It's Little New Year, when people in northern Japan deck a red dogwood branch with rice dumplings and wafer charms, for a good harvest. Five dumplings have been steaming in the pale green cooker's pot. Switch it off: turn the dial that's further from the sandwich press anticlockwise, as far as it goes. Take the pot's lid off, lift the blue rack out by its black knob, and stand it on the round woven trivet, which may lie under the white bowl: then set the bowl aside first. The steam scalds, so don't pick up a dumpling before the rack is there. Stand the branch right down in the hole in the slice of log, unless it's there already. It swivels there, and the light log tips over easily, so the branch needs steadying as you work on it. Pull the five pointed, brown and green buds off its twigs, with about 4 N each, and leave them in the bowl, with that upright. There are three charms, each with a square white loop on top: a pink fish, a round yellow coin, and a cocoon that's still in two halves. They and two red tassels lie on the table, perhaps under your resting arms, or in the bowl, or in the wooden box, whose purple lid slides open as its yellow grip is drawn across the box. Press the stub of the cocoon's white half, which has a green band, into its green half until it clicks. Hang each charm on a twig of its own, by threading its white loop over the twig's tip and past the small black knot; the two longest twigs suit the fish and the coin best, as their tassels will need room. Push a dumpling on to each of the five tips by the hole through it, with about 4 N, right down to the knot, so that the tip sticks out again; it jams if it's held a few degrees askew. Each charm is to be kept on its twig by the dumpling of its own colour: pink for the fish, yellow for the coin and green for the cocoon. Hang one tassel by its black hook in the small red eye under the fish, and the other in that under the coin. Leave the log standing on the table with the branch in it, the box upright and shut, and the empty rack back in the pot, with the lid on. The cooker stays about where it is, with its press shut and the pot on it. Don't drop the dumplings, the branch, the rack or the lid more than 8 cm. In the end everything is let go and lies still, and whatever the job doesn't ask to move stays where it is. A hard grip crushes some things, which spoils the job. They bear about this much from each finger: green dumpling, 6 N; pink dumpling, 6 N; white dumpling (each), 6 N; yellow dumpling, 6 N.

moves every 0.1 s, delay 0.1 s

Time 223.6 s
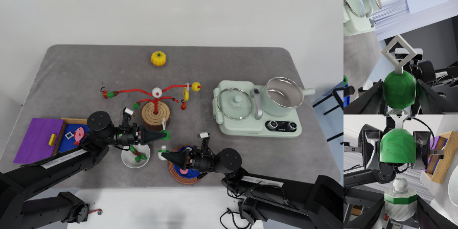C562 R498644292402496518502595532034 L499638305600504504505404472036

R500494499503499501490 L500492499505501498490
R500494499503499501490 L500493499505501498490
R500494499503499502490 L500496499504501498490
R500493499503499502490 L500498499
R500493499503499502490
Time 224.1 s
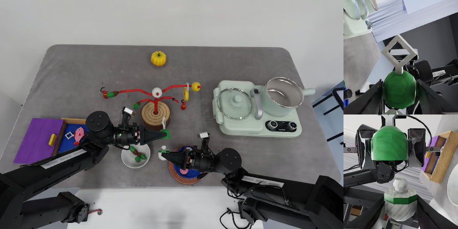C562 R498645292402497518503595532034 L499636305600502504503405468036

R500494499503499502490
R500494499503499502490
R500494499503499502490
R500493499503499502490
R500494499503499502490
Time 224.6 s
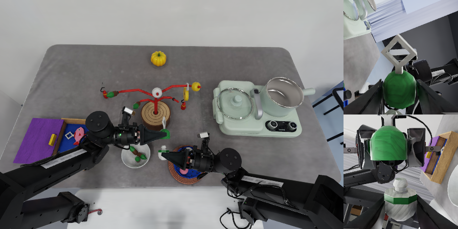C562 R498645292402496518502595532034 L499636305600502503503406467036

R500494499503499502490
R500494499503499502490
R500494499502499502490
R500494499502499502490
R500494499502499501490
R500494499503499502490
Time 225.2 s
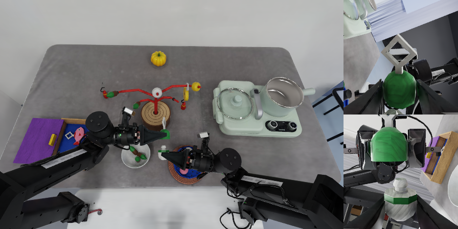C562 R498645292402496518502595532034 L499636305600502503503406467036

R500494499503499502490
R500493499503499502490
R500493499503499502490
R500494499503499501490
R500494499503499501490
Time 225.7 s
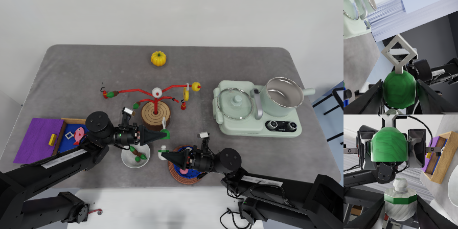C562 R498645292402496518502595532034 L499636305600502503503406467036

R500494499503499502490
R500493499503499502490
R500493499503499502490
R500494499503499502490
R500494499502499502490
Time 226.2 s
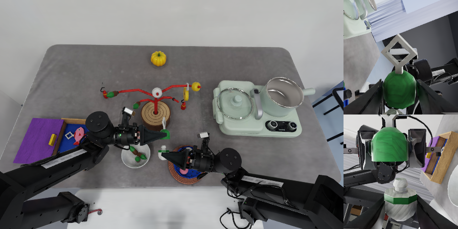C562 R498645292402496518502595532034 L499636305600502503503406467036

R500494499503499502490
R500494499503499502490
R501492499503498501490 L500501498
R502490500504497501490 L500502495
R502489500505496501490 L501501496
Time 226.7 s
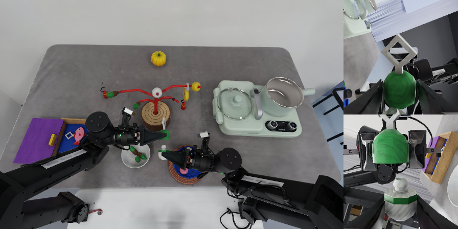C562 R498644292402496518502595533034 L499637304600502503503405468036

R502490500506496501490 L501499498
R501492499505497501490
R500493498504498501490
R500494498503498501490
R500494499503498501490
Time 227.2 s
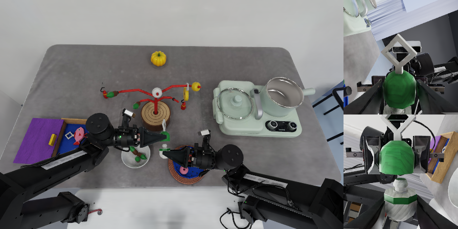C562 R498643292401497515502594535034 L499637303600502503502405468036

R500494499503499502490
R500493499503499502490
R500493499504499502490
R500494498503499502490
R500493499503499502490
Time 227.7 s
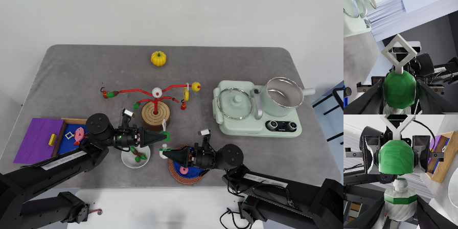C562 R499643293401497515502594535034 L499637303600502503503406467036

R500493499503499502490
R499494499503499501490
R500494499503499502490
R500494499503499502490
R500493498503499502490
R500493498503499502490
R500494498503499501490
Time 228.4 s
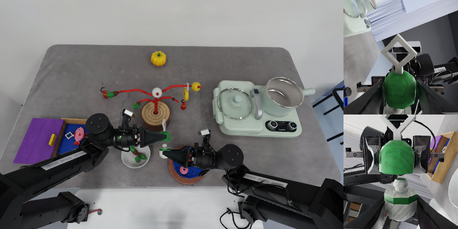C562 R499643293401496515502594535034 L499637303600502503503406467036

R500495499503499501490
R499495499503499501490
R499494499503499502490
R499494499503499502490
R500493499503499502490
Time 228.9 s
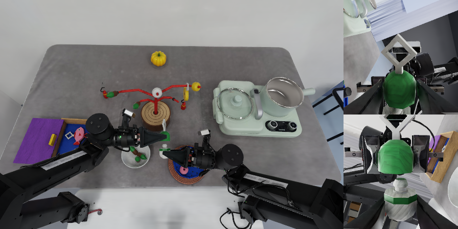C562 R499643293401497515502594535034 L499637303600502503503406467036

R500493498503499502490
R500493498503499502490
R500494499503499502490
R500494499503499502490
R500494498503499502490
R500494498503499502490
R500494499503499501490
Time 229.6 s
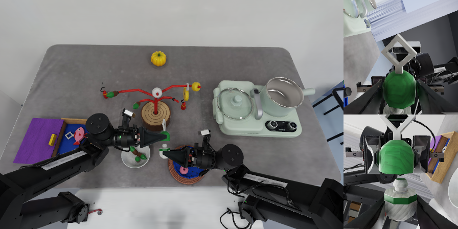C562 R499643293401497515502594535034 L499637303600502503503406467036

R499493499503499502490
R499494499503499502490
R500493499503499502490
R500493498503499502490
R500493498503499502490
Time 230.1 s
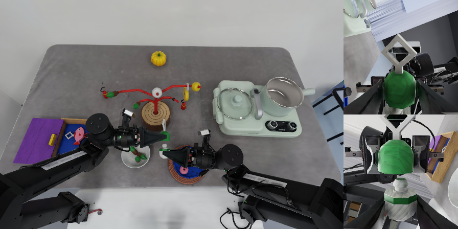C562 R498643293401497515502594535034 L499637303600502503503406467036

R500494499503499501490
R500494499503499501490
R499494499503499502490
R499493499503499502490
R500493499503499502490
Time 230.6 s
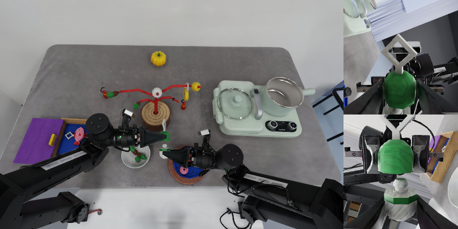C562 R498643293401497515502594535034 L499637303600502503503406467036

R500493498503499502490
R500493499503499502490
R500493499503499502490
R500492499503499502490
R501491499504498502490 L500500499
R501491500504498501490 L500501498
R500492501504498501490 L500501497
R500493503503499501490 L500502496
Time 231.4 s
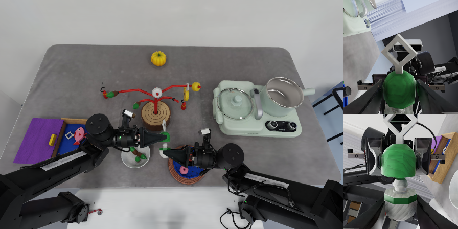C562 R499642293401497514502593536034 L499637303600502503502406467036

R500493503503499502490 L501502495
R500491505504500502490 L501503493499501501490
R500487508504501503490 L501504490
R502485513505504504490 L502507487497505501490
R503482517505506504490 L503510482496508502490
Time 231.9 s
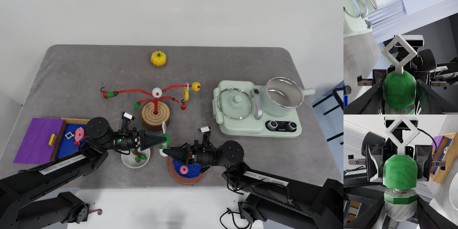C562 R499642294401497513502593536034 L499637302600502505503406467036

R504477520507509506490 L503511476495511503490
R505474524508511507490 L503514470494513503490
R505474523508511507490 L504514470494514503490
R504474521508510507490 L503512474495513503490
R504475520508510507490 L502511474495514503490
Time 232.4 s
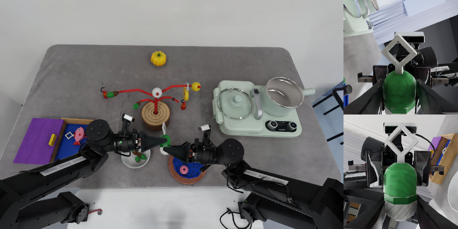C562 R499642295401497513502593536034 L499638301600502507504405468036

R504475520508510507490 L502512474494514503490
R503479515507508506490 L502509479495512502490
R502482511506506505490 L501506483496510502490
R501484508506505504490 L501504486497509502490
R501484508506505504490 L501504486497509502490
